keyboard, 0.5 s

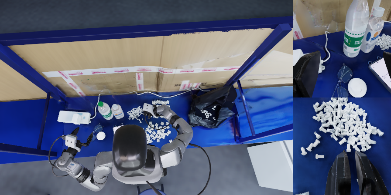R -21 1012 332, -72 69 11, 17 2 98, 10. L -334 844 174, 30 29 91, 95 -4 -30, 80. Camera 1026, 0 91 40, 100 0 0

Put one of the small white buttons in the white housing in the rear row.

R> f2
